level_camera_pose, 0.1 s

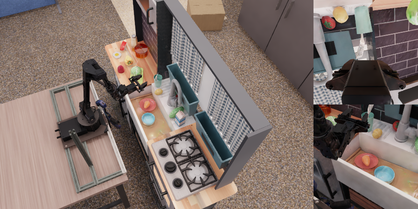R -80 1090 857, 81 -1 59, -59 -15 80, 43. Camera 1214, 0 84 55, 100 1 0
R480773464581499559441485580043

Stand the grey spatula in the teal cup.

R479771463580498559441485579043
